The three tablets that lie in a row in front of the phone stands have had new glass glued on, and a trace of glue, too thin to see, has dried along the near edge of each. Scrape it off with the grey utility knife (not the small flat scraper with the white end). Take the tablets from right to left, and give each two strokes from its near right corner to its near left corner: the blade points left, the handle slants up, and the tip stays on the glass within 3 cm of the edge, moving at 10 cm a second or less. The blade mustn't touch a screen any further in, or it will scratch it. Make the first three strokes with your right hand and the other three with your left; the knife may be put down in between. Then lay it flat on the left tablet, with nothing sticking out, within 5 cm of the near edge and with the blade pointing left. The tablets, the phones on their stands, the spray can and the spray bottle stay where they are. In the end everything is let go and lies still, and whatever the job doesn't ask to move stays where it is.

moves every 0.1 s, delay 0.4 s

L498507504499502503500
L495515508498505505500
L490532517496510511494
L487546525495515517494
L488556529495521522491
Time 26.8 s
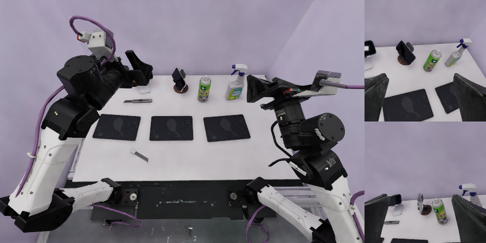C559 R558587341486473595593530522087 L466594359532508594591470471087

L491560532495526524495
L493561532495530525491
L492560531496532525494
L492561529496532526491
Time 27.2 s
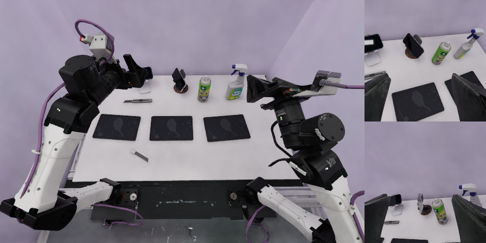C559 R558587341486473595593530522087 L460604364534517593593477470081

L490561528496532526495
L489557527497532525492
L486551529499531525495
L484549529499531525492
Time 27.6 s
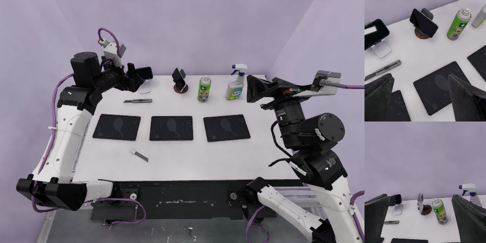C559 R558587341486473595593530522087 L453625376546536581588493453072

L484551528498530525495
L483554528497530525492
L482558526496529524494
L481560525495528525491
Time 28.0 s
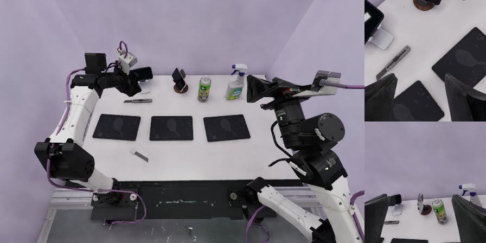C559 R558587341486473595593530522087 L448648387553556564574506433063

L479561525494527525494
L479562524494527526492
L480563523493527526495
L484559517493524524494
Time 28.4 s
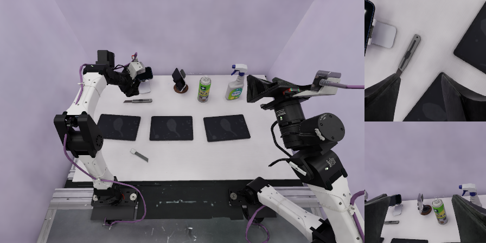C559 R558587341486473595593530522087 L443667398553572546551516416054

L487553512493521522500
L494536503494516515500
L501520499496512509500
L503505496498508504500
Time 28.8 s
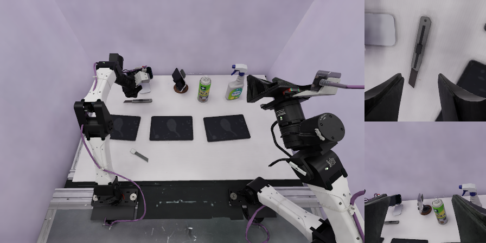C559 R558587341486473595593530522087 L436688408542585530527520406045

L504497496499505502500
L505495496500504501500
L505495496
L506496496
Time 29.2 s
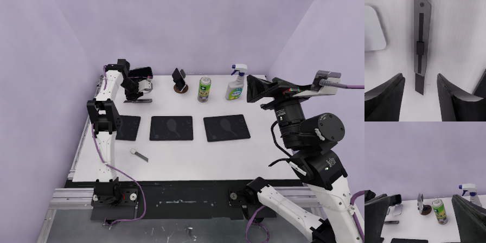C559 R558587341486473595593530522087 L433701412533592520512518402043

L506495496
L506496496
L505496496
L503496497
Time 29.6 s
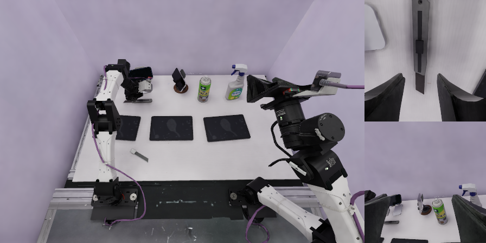C559 R558587341486473595593530522087 L432702412532593520510518402043

L501496498
L500495499
L500495500
L500495501
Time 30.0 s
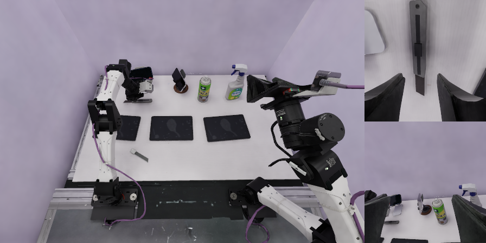C559 R558587341486473595593530522087 L433702411532593519507518402043

L500495501
L500495501
L500495501
L500495501
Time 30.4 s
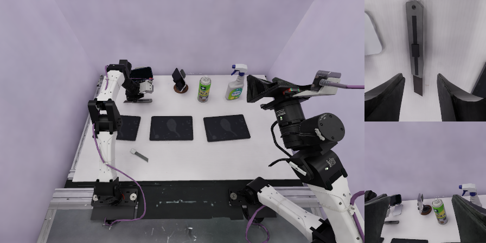C559 R558587341486473595593530522087 L434702410532593518507516402043

L500496501
L500497501
L500498501
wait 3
L499509503
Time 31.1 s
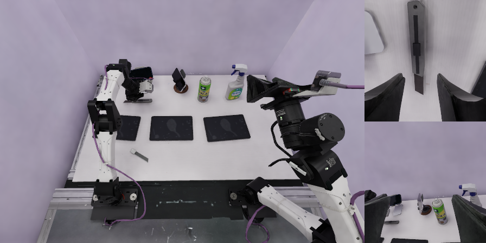C559 R558587341486473595593530522087 L434701411532593519507517402043

L497517506
L497527508
L497536511500501500500
L498541509
L498543508
L498545504496501500500
L498545501495501500500
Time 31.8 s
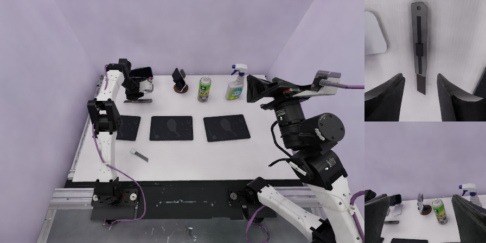C559 R558587341486473595593530522087 L434701412532592520507519402043

L498543498495501500500
L498541496495500500500
L498540494496500500500
L498536495497500500500
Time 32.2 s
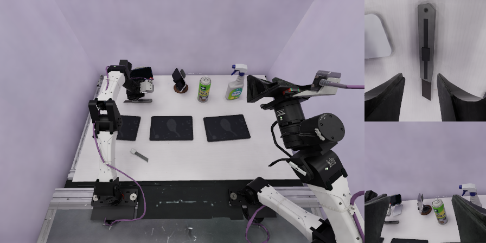C559 R558587341486473595593530522087 L434704414533592522506522403043

L498528497498500500460
L498514503501500500460
L498514502500500500470
L498514500499500500476
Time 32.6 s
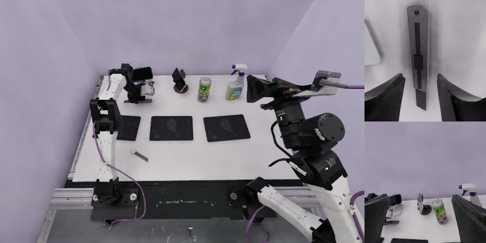C559 R558587341486473595593530522087 L434711412533593519506518402043

L498514500499500500476
L498514500499500500476
L498514500
L498513499
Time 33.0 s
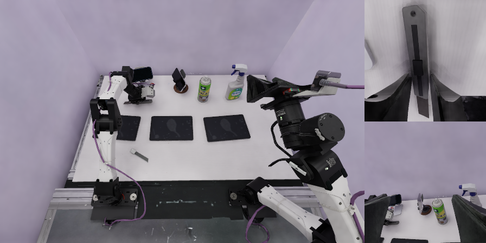C559 R558587341486473595593530522087 L434713412533592519506518402024

L498513499
L498513498
L497513498
L498513497
L498513497
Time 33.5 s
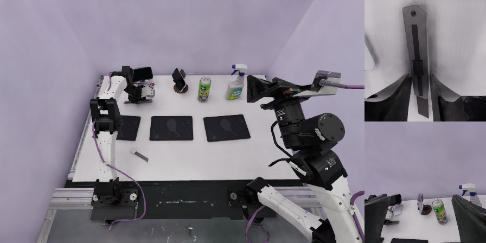C559 R558587341486473595593530522087 L434713413533592520506519402024

L498513497
L500498494
L501483491497501501490
L512473476497503501490
L522462461498504501490
L532459445498506501490
L542454442501507501490
L549456448506507500490
L548464450507506500490
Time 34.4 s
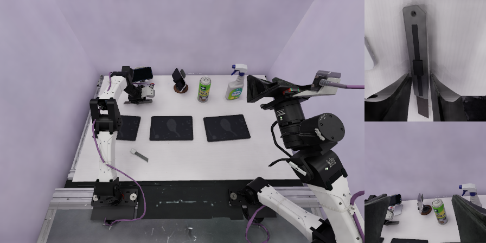C559 R558587341486473595593530522087 L434713410533592518506517402024

L545474450506505500490
L543480450506504500490
L543484451506503500490
L543485450506503500490
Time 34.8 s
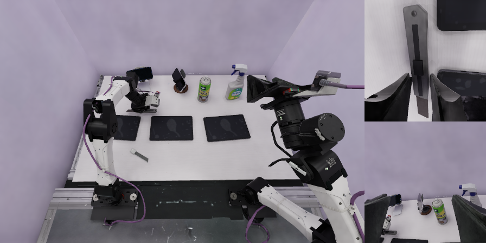C559 R558587341486473595593530522087 L446706389535593510497511401024

L543486451506502500490
L542487451506502500490
L542491450505501500490
L542493450504501500490
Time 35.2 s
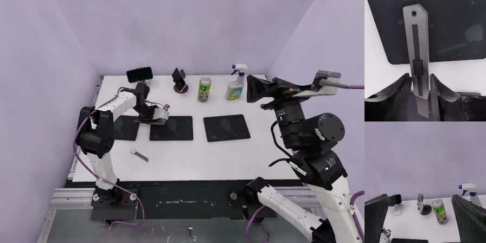C559 R558587341486473595593530522087 L459704369536593507489511401024

L542497450504501499490
L541500450504500499490
L537506455504500499490
L535510461505499499490
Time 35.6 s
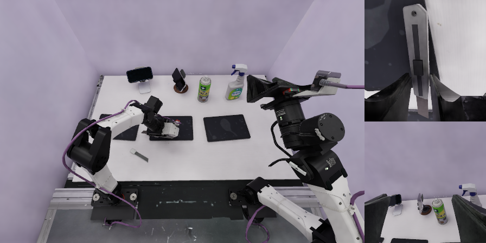C559 R558587341486473595593530522087 L472704350536593505481512403024

L526510480505497498490
L518509493505495498490
L512502506505494497490
L508498509505495498490
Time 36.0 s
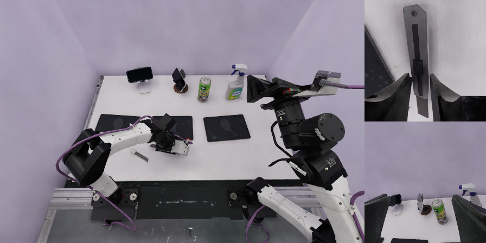C559 R558587341486473595593530522087 L484708331535594501474511404024

L506497509504496499490
L504497507503497500490
L503497506503497501490
L502498505503497501490
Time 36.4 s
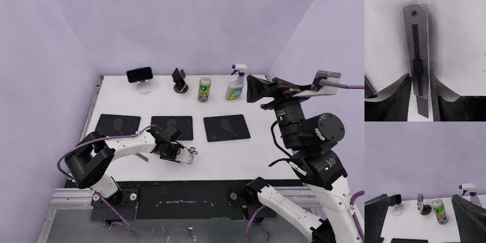C559 R558587341486473595593530522087 L488712325537593502474513404024

L502498504502498501490
L503498503
L504498502
L504498502
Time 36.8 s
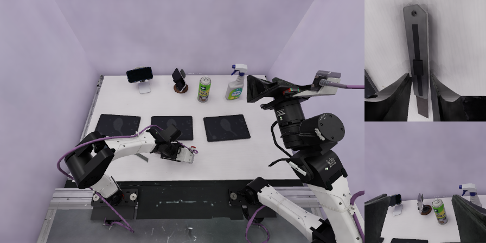C559 R558587341486473595593530522087 L489712326537593505476514404024

L504497502
L504496502
L504496502
L502497501
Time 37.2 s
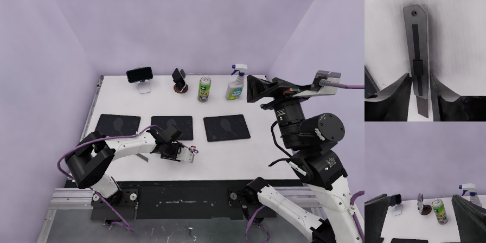C559 R558587341486473595593530522087 L488712327536593506477515404024

hold
hold
hold
hold
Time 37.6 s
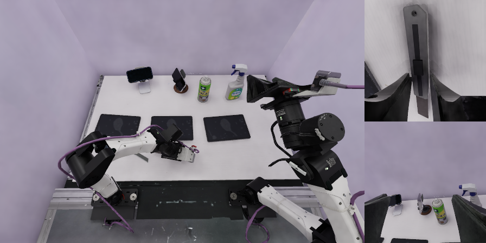C559 R558587341486473595593530522087 L489712327536593507477516404024

L498503498
L497506497
L497506497500500500514
L497506497500500500510
L497506497500500500510
L496506497
L495507496
L495507496
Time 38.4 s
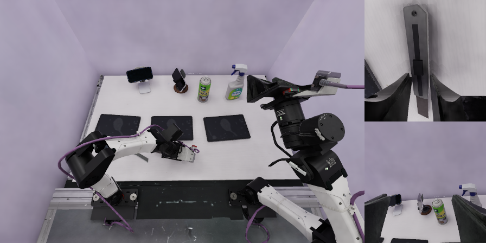C559 R558587341486473595593530522087 L490711328537593507477516404029

L495506496499500501512
L498502498499500501512
L499501499500500500509
L497502496
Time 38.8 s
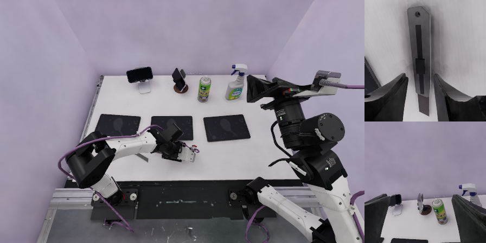C559 R558587341486473595593530522087 L490712328537592507477517404034

L497502496
L497502496
R495506499499498498500 L497495496
R490512499498496497500 L496488496498499501500
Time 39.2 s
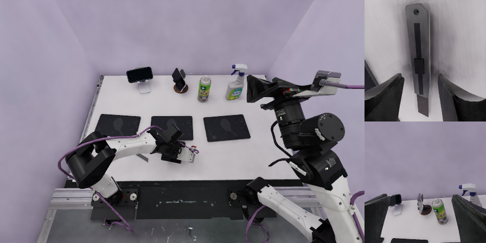C559 R558587341486473595593530522087 L489712328537592509478518404045

R478528497497491493500 L487472498497491501500
R469539495496486490500 L479456500496484500500
R459549492495482487494 L466441507497475499500
R455550491495480485494 L457434514497469498500
R450552490495478484492 L444439516496465499500
R450552490496478484500 L436447513495464501500
R451553490496477485495 L431455509494465502500
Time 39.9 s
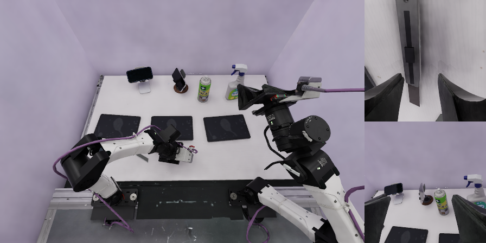C559 R552598341477480595593526527086 L485708325535593507483513402045

R450552490496477485500 L431457508493466502500
R449551491497476486495 L430458509494466502500
R446550491497476486500 L430459509494467502500
R446550491497476487494 L430461507494468501500
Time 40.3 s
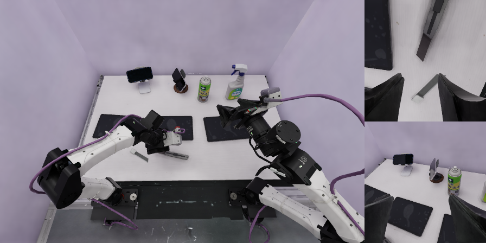C559 R538617339456495590589514544077 L470692330534593516516511402045

R446548490497476488500 L430462505495468501500
R447546490497475489495 L431462505495469500500
R448546490498475490500 L433463505495470500500
R449547490498475490495 L433465506494471500500
